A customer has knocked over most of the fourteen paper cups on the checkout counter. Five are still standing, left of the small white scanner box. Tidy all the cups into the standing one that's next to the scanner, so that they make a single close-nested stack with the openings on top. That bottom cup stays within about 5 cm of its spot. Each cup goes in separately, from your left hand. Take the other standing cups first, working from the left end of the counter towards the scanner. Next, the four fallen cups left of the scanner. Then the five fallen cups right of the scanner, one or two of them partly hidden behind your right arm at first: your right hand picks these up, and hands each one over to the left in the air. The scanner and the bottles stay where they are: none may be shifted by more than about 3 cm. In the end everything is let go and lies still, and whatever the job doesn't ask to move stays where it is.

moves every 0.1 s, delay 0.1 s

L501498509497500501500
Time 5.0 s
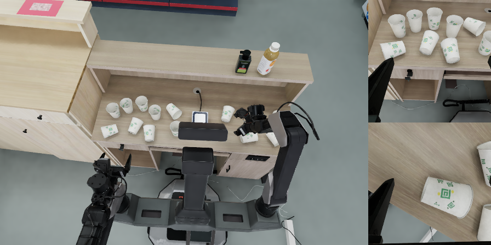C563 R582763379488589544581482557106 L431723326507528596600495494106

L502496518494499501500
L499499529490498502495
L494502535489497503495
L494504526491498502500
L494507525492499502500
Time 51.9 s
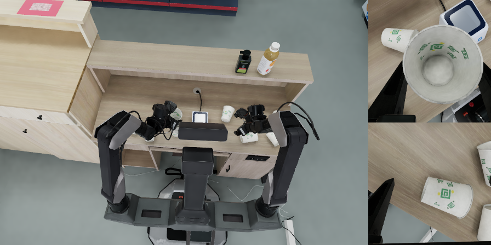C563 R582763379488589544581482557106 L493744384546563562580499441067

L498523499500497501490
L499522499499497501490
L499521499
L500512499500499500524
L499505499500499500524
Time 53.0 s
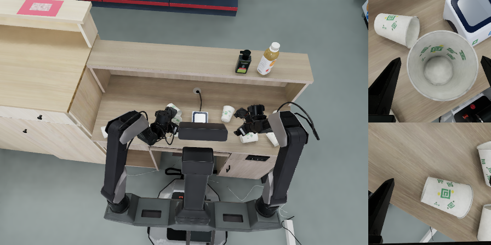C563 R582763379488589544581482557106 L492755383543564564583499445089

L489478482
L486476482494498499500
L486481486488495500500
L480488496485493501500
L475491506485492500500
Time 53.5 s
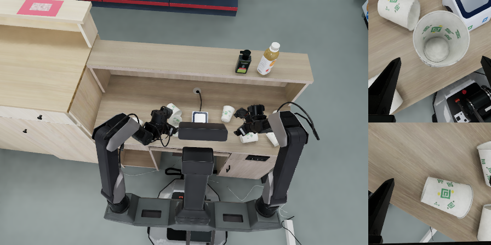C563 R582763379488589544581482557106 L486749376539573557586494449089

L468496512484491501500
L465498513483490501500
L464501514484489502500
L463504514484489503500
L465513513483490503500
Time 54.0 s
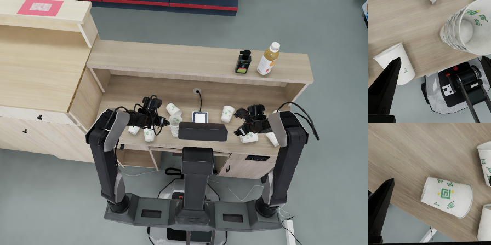C563 R582763379488589544581482557106 L471748380529588538593484466089

L466519513483490503500
L479514509489493502500
L480515508489493502500
L476520507486492503500
L480515508491494503500
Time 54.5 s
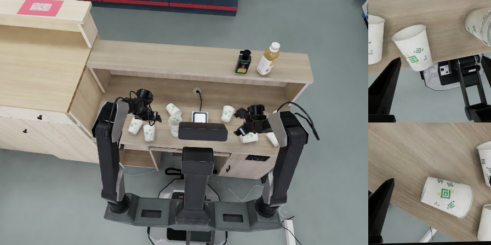C563 R582763379488589544581482557106 L459755384519596519597484483089

L483519505489494503500
L483519504488493503500
L485515507491493503500
L491518503490494504500
L495517502490494504500
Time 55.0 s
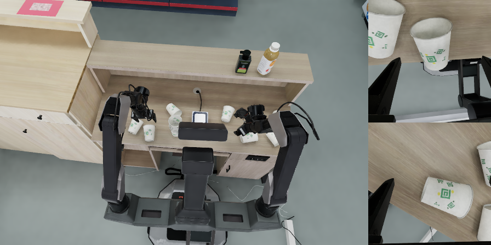C563 R582763379488589544581482557106 L452763386512599503599488496089

L497515503491495504500
L498512501493497503500
L500509501495497502500
L502508500496497502500
L503507500496498502500
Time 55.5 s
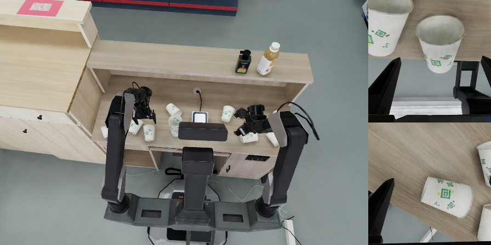C563 R582763379488589544581482557106 L451769386506599491600494505089

L504507499495498502500
L503509498495498502500
L503508499496498502500
L502504500
L501502501
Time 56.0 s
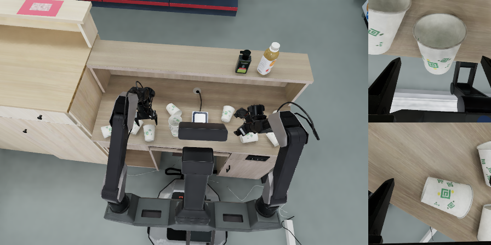C563 R582763379488589544581482557106 L452772385503599485600499509089

hold
hold
L500511499
L500521497
L500528494499501501500
L500530492
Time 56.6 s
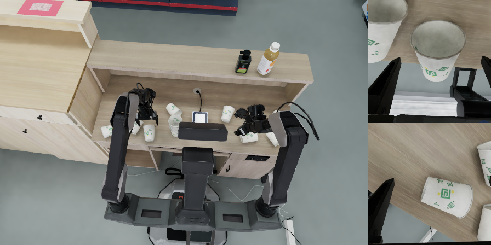C563 R582763379488589544581482557106 L453776386503599486600499509089

L500527493
L500523494
L500514496500500500492
L500506498500500500492
L500501498499501500484
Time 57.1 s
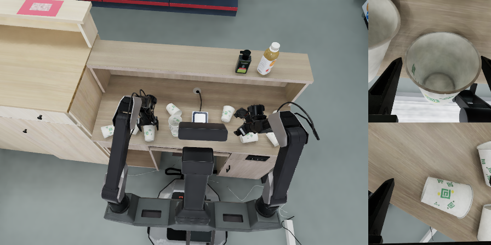C563 R582763379488589544581482557106 L453786384502599485600499509084

L500500499500501500484
L500501499500500500484
L500501500500500500484
L500500500500500500484
L500500500500500500484
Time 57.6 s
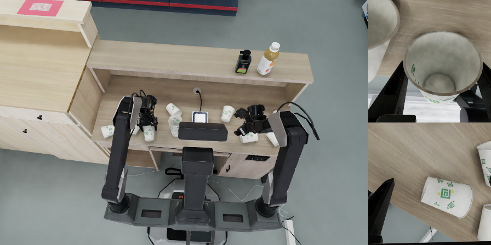C563 R582763379488589544581482557106 L453787383502599485600500509067

L500500500500501500492
L500501500500501500492
L500491500501501499492
L500481499502502499490
L502473501507505496490
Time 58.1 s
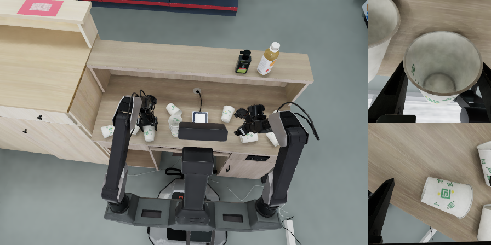C563 R582763379488589544581482557106 L452785383502599485600499508067

L503472501510508493490
L503473500513509491490
L502474500514509491490
L501476498514509491490
L500478499514509491490
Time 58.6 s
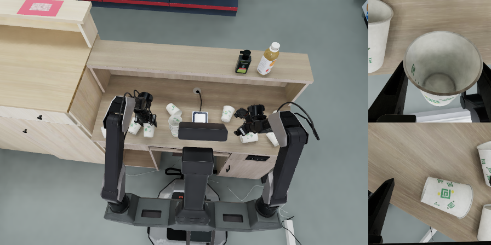C563 R582763379488589544581482557106 L455772384515599504599486491067

L500479498513509492490
L500479498514509492490
L500479497514508491490
L500480496514508492490
L500481496515508492490
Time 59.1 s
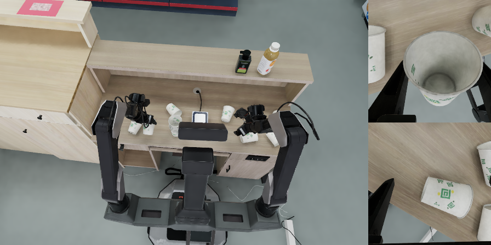C563 R582763379488589544581482557106 L457762384533592523592475469067

L501481496515509492490
L500481495514509492490
L501481494514508492490
L502482494515508492490
L503482493515509493490
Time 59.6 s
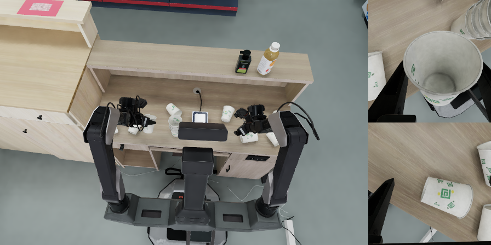C563 R582763379488589544581482557106 L459752383552577538580472448067

L504482492515508493490
L506480492515508492490
L510480491514509493490
L513481492514509494490
L515482493513508494490
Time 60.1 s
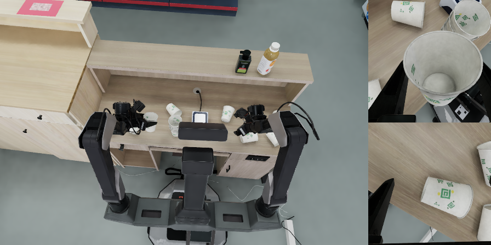C563 R582763379488589544581482557106 L463742379568557546567477429067

L516485493511507495490
L510492495506504497490
L504497496
L501500498
hold
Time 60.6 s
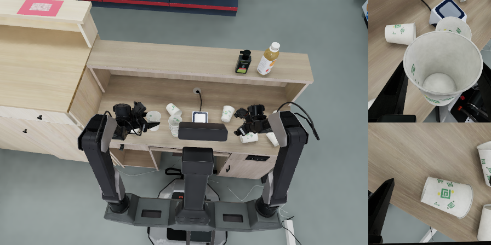C563 R582763379488589544581482557106 L467737378574548547561482422067

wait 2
L514493503503503499490
L526486507506505498490
L534484510508506497490
L536485512509506497490
L536489510509506497490
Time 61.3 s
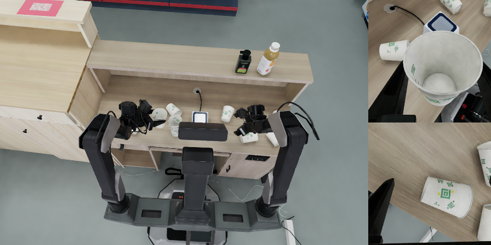C563 R582763379488589544581482557106 L477732379579542546555487418067

L537494509509509496490
L538499510510511496490
L524503507506507498490
L514504503504506499490
L509502502505507499490
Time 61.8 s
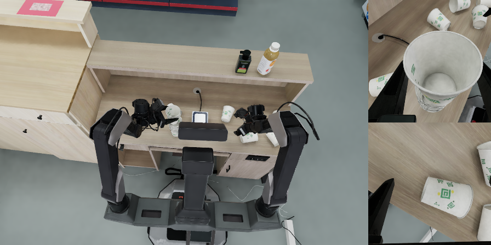C563 R582763379488589544581482557106 L492731382586532539543494410067

L507505503505505498490
L503512503503501499490
L501518501
L500522499500498501490
L499524499
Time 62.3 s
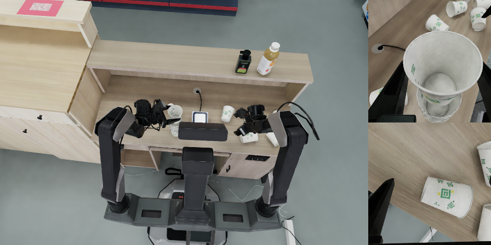C563 R582763379488589544581482557106 L494734383589527538539500408067

L499524499499498500490
L499524500499497500490
L499525500499497501490
L500524499
L500522499499498500490
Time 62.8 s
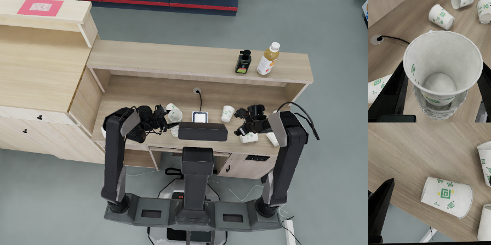C563 R582763379488589544581482557106 L494745383587527541542501409067

L499514499499498500524
L500507499499499500524
L500502500500500500517
hold
hold
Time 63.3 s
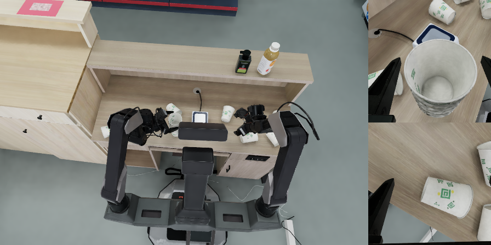C563 R582763379488589544581482557106 L494749383587527542544500410089

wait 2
L490489496
L481479491
L477476492496497504500
L479480495491495507500
L479485503489493508500
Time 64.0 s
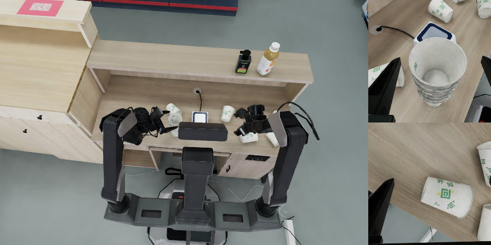C563 R582763379488589544581482557106 L488744380585532541545496411090

L478489511489492508500
L475494518489492509506
L473498521488492510506
L471500523488491511505
L471502523488491511500
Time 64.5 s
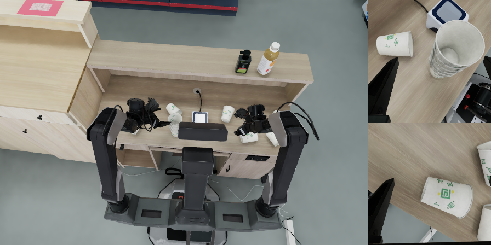C563 R582763379488589544581482557106 L478743385572555541557486419095

L471506521488491511500
L471510520487491512500
L472516517486492512500
L473517516487492512500
L472519513487492512505
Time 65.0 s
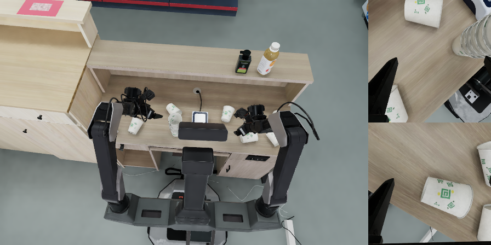C563 R582763379488589544581482557106 L465747394552577536571484432097

L472520510486492512505
L471521508486492512500
L471521506487492512500
L470521504487492512500
L471520503486493512500
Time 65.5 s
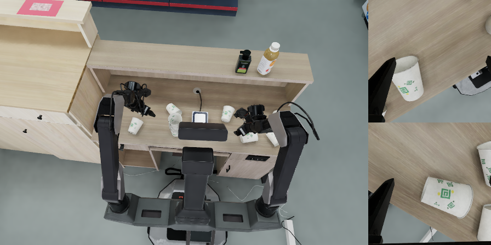C563 R582763379488589544581482557106 L451757398529593522583487445101

L472519501486493512500
L475518500488493511500
L483513500492495508500
L487511499493496507500
L488511498493496507500
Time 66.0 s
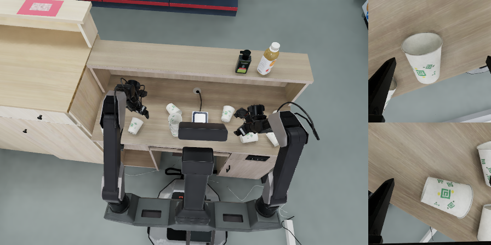C563 R582763379488589544581482557106 L440765398509599505589494456101

L489510498493496507500
L491509498494497506500
L495507498495498505500
L497506497495497505500
L499507496495497505500
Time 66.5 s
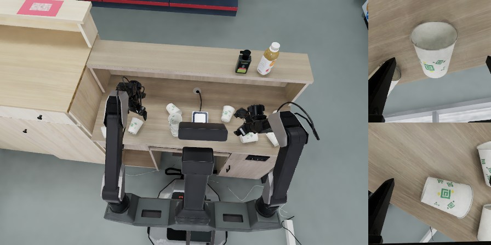C563 R582763379488589544581482557106 L436769397498600496592501461101

L501508496495498505500
L501508496495498505500
L500505498497499503500
L500502499
hold
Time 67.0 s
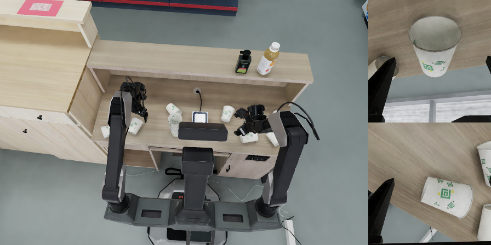C563 R582763379488589544581482557106 L436773396491599489593505464101

hold
hold
L498509499500500503500
L496520498500500504500
L496526496500500504500
L495529494499499504500
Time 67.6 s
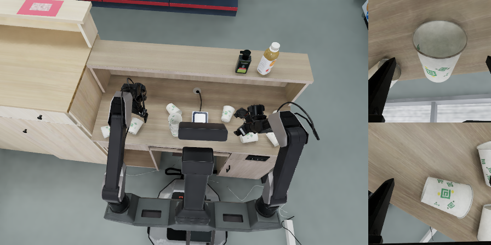C563 R582763379488589544581482557106 L434776397487599491593509465101

L496526494499499503492
L497523495499500503492
L498513497499500502484
L500506498500500500484
L500501499500500500484
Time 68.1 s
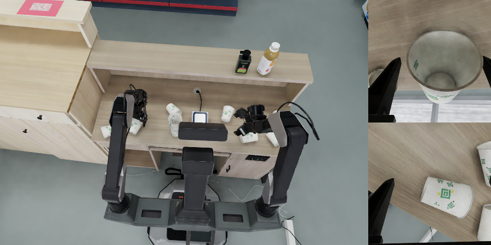C563 R582763379488589544581482557106 L433786395482598490593513465085

L500500499500500500484
L500500500500500500484
L501500500500500500484
L500500500500500500484
L500500500500500500492
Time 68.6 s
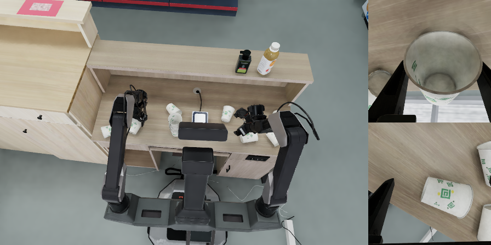C563 R582763379488589544581482557106 L433786395482598490593513465066

L500500500500500500492
L501490500501501499492
L501481500502501498490
L504473502506504493490
L508471502510507489490
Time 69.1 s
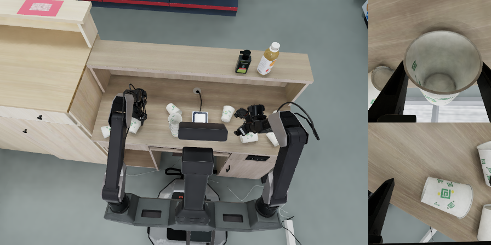C563 R582763379488589544581482557106 L433782395485599493592512464066

L512470500512507487490
L515469499512507487490
L518471498513507487490
L519472497513508487490
L521472495513508488490
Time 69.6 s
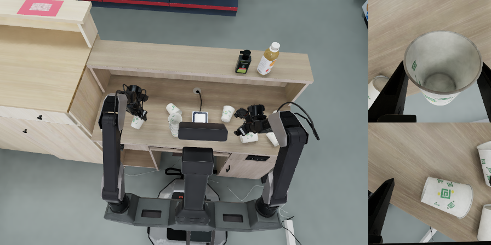C563 R582763379488589544581482557106 L442768395509599513588498452066

L522472496513508488490
L523473495513508487490
L523474495513508487490
L523474493513508488490
L523473493514508488490
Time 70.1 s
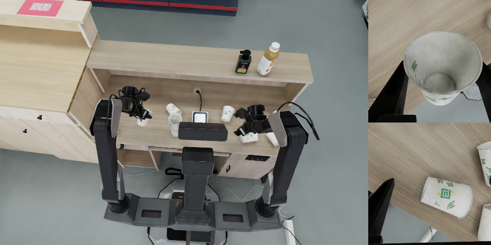C563 R582763379488589544581482557106 L453755394534589531579491440066

L524472492514509487490
L523473492513509488490
L522474492513508488490
L522474491513508488490
L518478491511508490490
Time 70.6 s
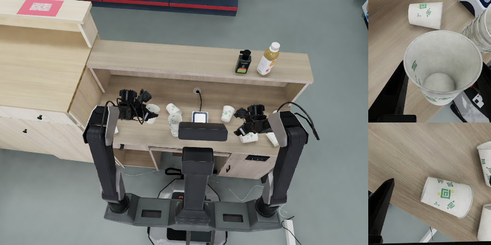C563 R582763379488589544581482557106 L464741391558569543567489427066

L516480492510507491490
L509489495505503495490
L503497497
hold
hold
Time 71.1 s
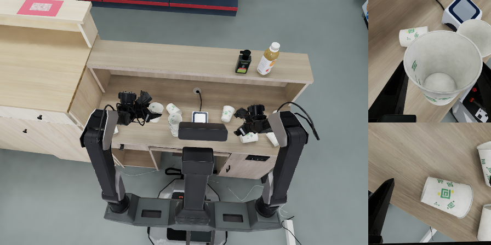C563 R582763379488589544581482557106 L469735388568558545561491421066

hold
L512490497504503497490
L523478496508505493490
L532476494510507491490
L535482493510507492490
L536488492508507493490
L535495492508510492490
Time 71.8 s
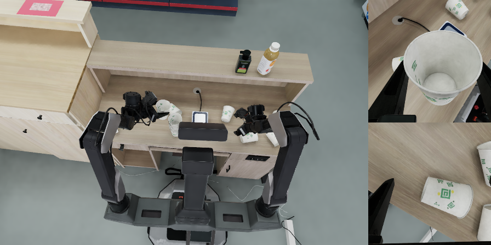C563 R582763379488589544581482557106 L481725386578543546553495415066

L535501493508512492490
L525508494505511494490
L516509495504509496490
L507509499504504497490
L503510499503501498490
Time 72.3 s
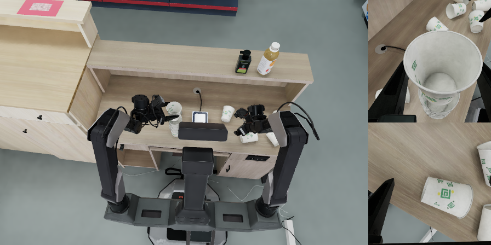C563 R582763379488589544581482557106 L493726383588529537539500408066

L501517498501499499490
L501522498
L501525499499498500490
L500525500
L500525499499498500490
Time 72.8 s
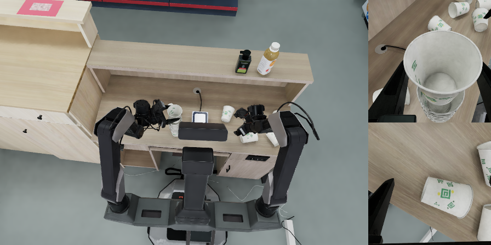C563 R582763379488589544581482557106 L494733383588526539540502409066

L500525499499497500490
L500524499
L501523498499498501490
L500514499499499501524
L501506498499500500525
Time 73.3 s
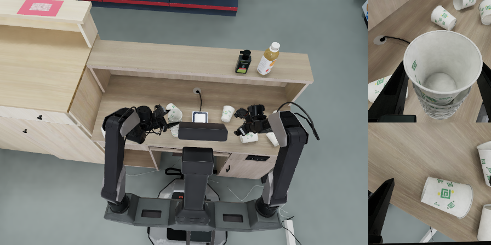C563 R582763379488589544581482557106 L493744383586527543544501410069

L500501500500500500517
hold
hold
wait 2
L491490495
L482479490
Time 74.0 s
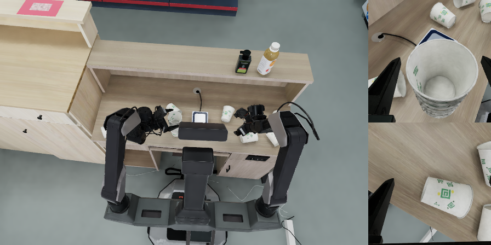C563 R582763379488589544581482557106 L493745383586527542544500410090

L479475492496496499500
L482479496491491499500
L488489504487489500500
L493494510486488500500
L497496516486488499500
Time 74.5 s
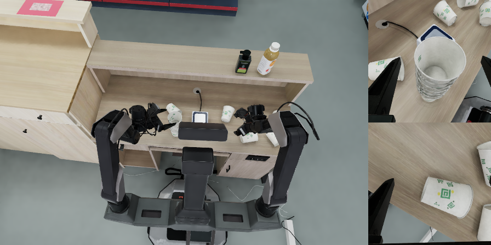C563 R582763379488589544581482557106 L486737381581534547554487417090

L500498519487488498500
L501500521487488498500
L502501521487489499500
L502502522487489499500
L502503522487488499500
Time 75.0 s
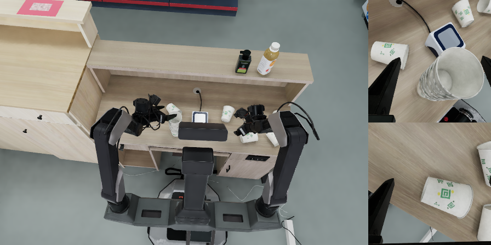C563 R582763379488589544581482557106 L485738390570547554570467437090

L502506521486488499500
L503507520486488498500
L502509519486488499500
L501511518486488499500
L501513517486488499500
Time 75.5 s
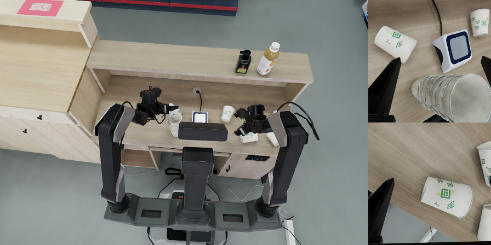C563 R582763379488589544581482557106 L485742400558560554581453465090

L501515516487488499500
L501517514487488499500
L500518513486488500500
L500519512486488500500
L500518512486488499500
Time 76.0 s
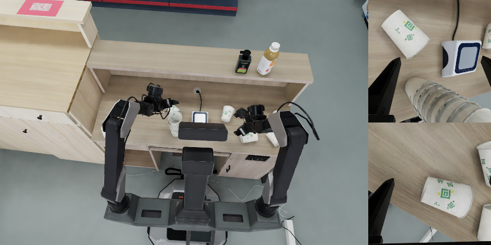C563 R582763379488589544581482557106 L485751406547574549585448497090

L500520510486488499500
L499521509487487499500
L499522507487487499500
L499523505486487500500
L500523503487488500500
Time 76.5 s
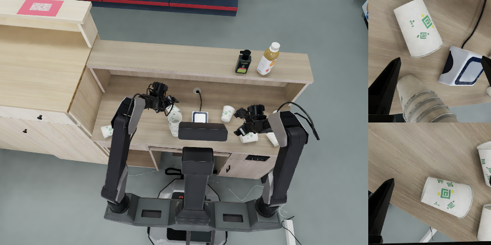C563 R582763379488589544581482557106 L484761410537584539581450530090

L502520502490490500500
L502516500492492500500
L504512499494494500500
L504509499495495500500
L504507499496496500500
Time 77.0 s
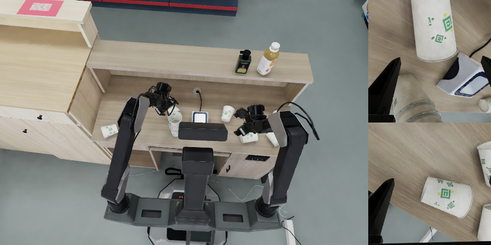C563 R582763379488589544581482557106 L485769410531590530575457550090

L504507499496497500500
L504507498496497500500
L504507498497496500500
L503506499498497500500
L502502500
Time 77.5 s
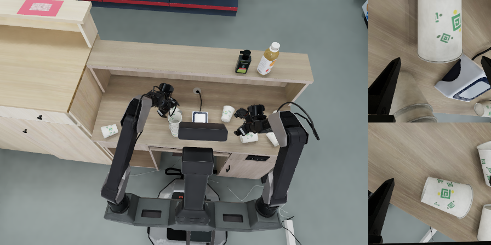C563 R582763379488589544581482557106 L486773408529592526571461558090

hold
hold
hold
L504509503
L508520506
L509528507
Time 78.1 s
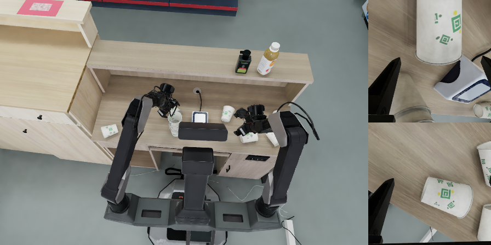C563 R582763379488589544581482557106 L487774409529592526571461558090

L509529507499499500500
L508524508
L507520508
L504512504500500500492
L501505501500500500492
